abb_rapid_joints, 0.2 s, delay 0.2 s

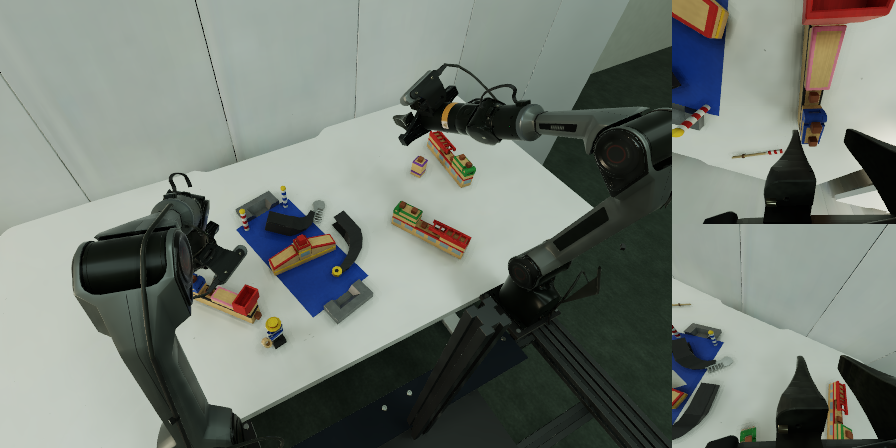R joints 1 77 -42 -40 -7 16, 409 -290 267, 89 9 -44, 25 -92 31, 45. L joints -17 105 -60 20 43 110, 351 251 99, 20 17 -96, -62 78 1, 58. Camera -179 207 804, 55 -30 -78, -48 -88 0
T_ROB_R: MoveAbsJ [0.7,76.8,-42.1,-40.0,-7.4,15.6], vmax, fine, tool0;
T_ROB_R: g_MoveTo 45.2;
T_ROB_L: MoveAbsJ [-16.8,104.8,-60.4,20.1,42.5,110.4], vmax, fine, tool0;
T_ROB_L: g_MoveTo 57.7;

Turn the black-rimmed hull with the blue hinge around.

T_ROB_R: g_MoveTo 45.9;
T_ROB_L: MoveAbsJ [-15.8,109.8,-58.9,23.0,36.2,107.4], vmax, fine, tool0;
T_ROB_L: g_MoveTo 58.0;
